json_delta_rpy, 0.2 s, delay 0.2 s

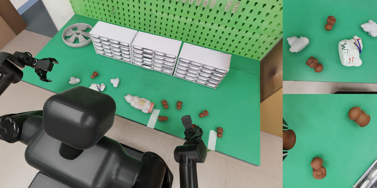R 406 -392 54, 68 -8 -73, 40 -80 46, 35. L 349 514 229, 35 -20 -91, -94 -9 -34, 107. Camera -16 -218 1040, 46 20 -87, 39 -92 0

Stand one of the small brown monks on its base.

{"right": {"position": {"x": -1.8, "y": -5.6, "z": 0.7}, "rotation": {"roll": -10.6, "pitch": 8.5, "yaw": 6.6}, "grip": 0.00}}
